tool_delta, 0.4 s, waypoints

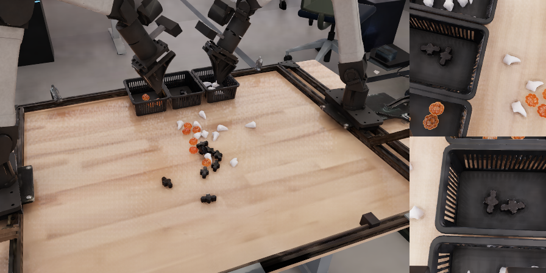R 46 535 1069, -52 82 -24, -37 3 93, 14. L -142 487 932, 42 87 24, 54 -3 -84, 42. Camera 595, 0 57 82, 100 0 0

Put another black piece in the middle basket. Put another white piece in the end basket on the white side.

R488509523497501498513 L436592456523500466501
